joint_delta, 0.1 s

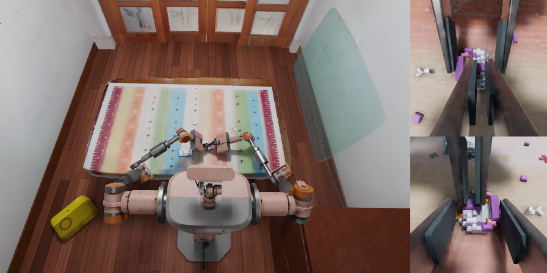R joints 135 -83 -127 -48 85 72 -84, 484 -17 18, -4 82 -57, 100 5 0, 39. L joints -120 -89 146 -83 -44 69 33, 479 4 32, 2 -56 -83, -100 -5 1, 6. Camera -184 26 1425, 48 -1 -88, 1 -100 2

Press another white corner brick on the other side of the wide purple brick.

R500500500500500500498493 L499500503495505504491499
